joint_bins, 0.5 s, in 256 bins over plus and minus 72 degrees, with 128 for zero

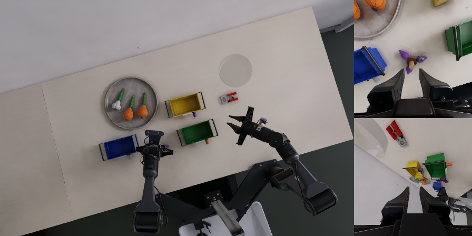R joints 6 76 -42 57 31 84, 309 -144 204, 53 55 -65, -83 50 -25, 25. L joints -19 99 -56 -2 53 6, 276 212 94, 0 0 -100, -37 -93 0, 35. Camera 339 94 1481, 4 -1 -100, -28 -96 0

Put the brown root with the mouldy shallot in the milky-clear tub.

128 128 128 128 128 128 67 128 136 135 127 113 129 92
